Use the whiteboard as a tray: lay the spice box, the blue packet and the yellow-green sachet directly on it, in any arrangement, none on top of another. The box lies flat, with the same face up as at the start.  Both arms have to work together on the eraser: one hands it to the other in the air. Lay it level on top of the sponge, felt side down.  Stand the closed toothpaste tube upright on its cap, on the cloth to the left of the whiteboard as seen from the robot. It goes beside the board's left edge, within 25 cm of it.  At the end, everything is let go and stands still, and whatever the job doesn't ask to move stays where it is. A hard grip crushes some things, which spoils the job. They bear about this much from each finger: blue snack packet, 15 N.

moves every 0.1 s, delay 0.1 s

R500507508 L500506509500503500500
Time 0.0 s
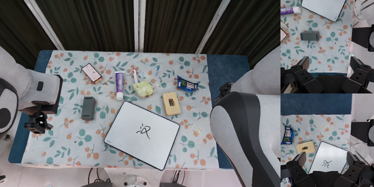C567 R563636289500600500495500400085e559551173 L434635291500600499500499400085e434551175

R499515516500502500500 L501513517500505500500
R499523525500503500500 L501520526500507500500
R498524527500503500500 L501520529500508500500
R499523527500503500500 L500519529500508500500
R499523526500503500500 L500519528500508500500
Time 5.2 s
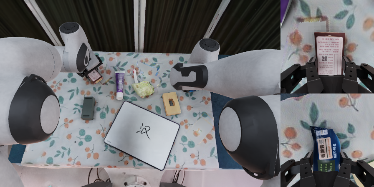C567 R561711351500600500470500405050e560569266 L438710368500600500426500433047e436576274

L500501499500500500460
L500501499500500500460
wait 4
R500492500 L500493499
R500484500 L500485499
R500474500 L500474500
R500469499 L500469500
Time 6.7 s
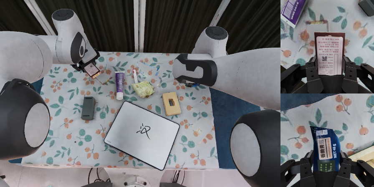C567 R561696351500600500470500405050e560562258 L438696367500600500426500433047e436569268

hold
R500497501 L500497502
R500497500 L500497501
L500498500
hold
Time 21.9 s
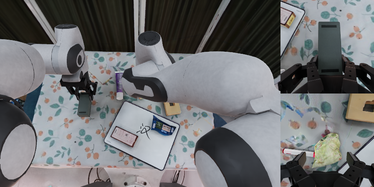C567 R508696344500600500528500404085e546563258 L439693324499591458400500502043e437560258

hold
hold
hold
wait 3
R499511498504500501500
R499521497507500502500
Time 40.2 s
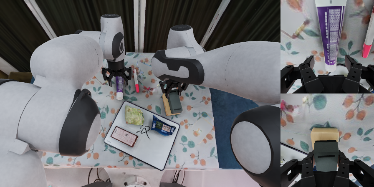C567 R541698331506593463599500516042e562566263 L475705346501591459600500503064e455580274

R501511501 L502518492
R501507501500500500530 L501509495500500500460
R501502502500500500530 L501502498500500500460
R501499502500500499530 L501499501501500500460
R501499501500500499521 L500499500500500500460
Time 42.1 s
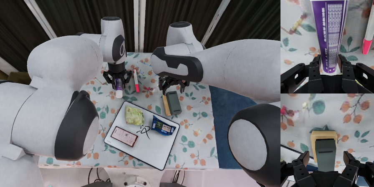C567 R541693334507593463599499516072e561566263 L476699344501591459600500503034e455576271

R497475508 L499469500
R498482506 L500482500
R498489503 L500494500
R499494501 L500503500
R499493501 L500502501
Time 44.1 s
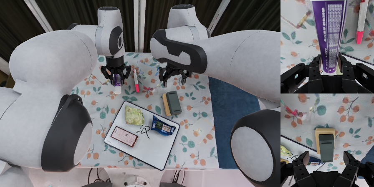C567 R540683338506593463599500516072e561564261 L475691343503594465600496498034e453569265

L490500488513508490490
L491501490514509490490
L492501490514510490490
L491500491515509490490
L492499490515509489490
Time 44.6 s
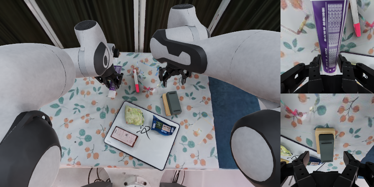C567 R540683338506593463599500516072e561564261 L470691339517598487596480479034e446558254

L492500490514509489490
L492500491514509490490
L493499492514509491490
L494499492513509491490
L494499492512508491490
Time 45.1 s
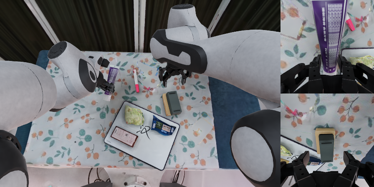C567 R540683338506593463599500516072e561564261 L465691334534594506586472457034e440553247

L494498494512507491490
L494498493512507491490
L495498493512508491490
L494498494512508491490
L493498493513508491490
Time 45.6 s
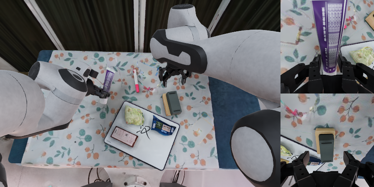C567 R540683338506593463599500516072e561564261 L461691331550585519574470439034e436552244

L493498492514509490490
L493498491514510489490
L491498492514510489490
L490498492514509490490
L492499491514509490490
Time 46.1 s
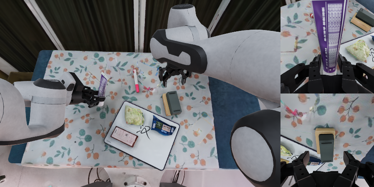C567 R540683338506593463599500516072e561564261 L456690326568568528556476421034e430552245

L493499491514509490490
L491499492514509489490
L490499492514510489490
L491499492514510489490
L491500492514510490490
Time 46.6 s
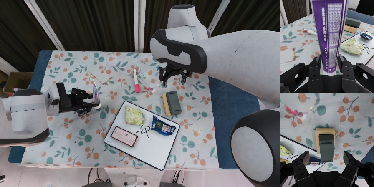C567 R540683338506593463599500516072e561564261 L452689322584546529538489408034e421557250

L492509492512509491490
L493517493510508492490
L496514497506505495490
L499511499502503497490
L500508500
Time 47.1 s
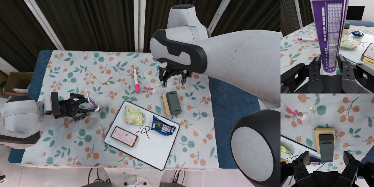C567 R540683338506593463599500516072e561564261 L449695319591532526527499404034e412565260

L501511499
L500512499501501499490
L500506501
L500504502
L501505501
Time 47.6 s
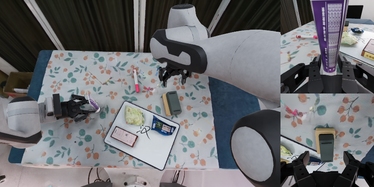C567 R540683338506593463599500516072e561564261 L449699319592531525526500403034e410569263

L501507500
L501507501
L500505501
L500505501
L500505500
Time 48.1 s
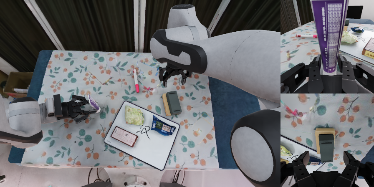C567 R540683338506593463599500516072e561564261 L449701319592530525526500403034e410570264

L500505500
L500505500
L500505500
L500505500
L500505500
L500505500
L500505500500500501538
L500505500500500501538
L499505500499500501538
L501500501500500499528
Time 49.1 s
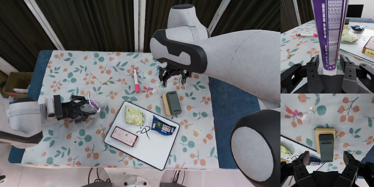C567 R540683338506593463599500516072e561564261 L449702318592531525526500403054e409570264

L493496499500500500518
L487494496500500500509
L477489492
L475486491
L484491493
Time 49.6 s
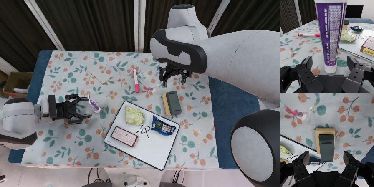C567 R540683338506593463599500516072e561564261 L441699317592531525527500404072e408569262

L488493494
L490495495
L485493495
L487493496
L492495496
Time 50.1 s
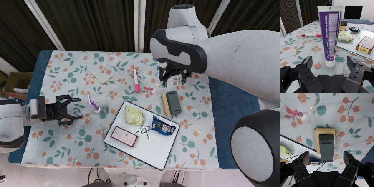C567 R540683338506593463599500516072e561564261 L434696315592531525527500404072e406567259

L494496497
L493496497
L492496497
L493496497
L494496497
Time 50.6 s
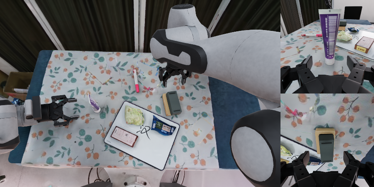C567 R540683338506593463599500516072e561564261 L431694314592531525526500404072e405566257

L496497497
L498498498
hold
hold
hold
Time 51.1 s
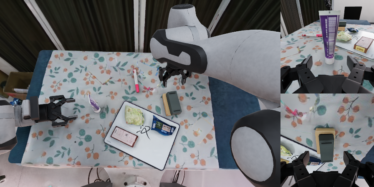C567 R540683338506593463599500516072e561564261 L430693314592531525526500404072e405566257

hold
hold
hold
hold
hold
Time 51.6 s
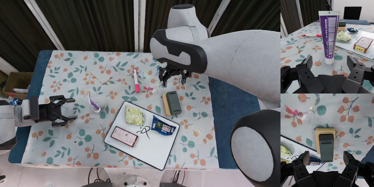C567 R540683338506593463599500516072e561564261 L430693314592531525526500403072e405566257

hold
hold
hold
hold
hold
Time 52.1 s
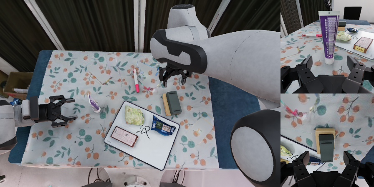C567 R540683338506593463599500516072e561564261 L430693314592531525526500403072e405566257

done
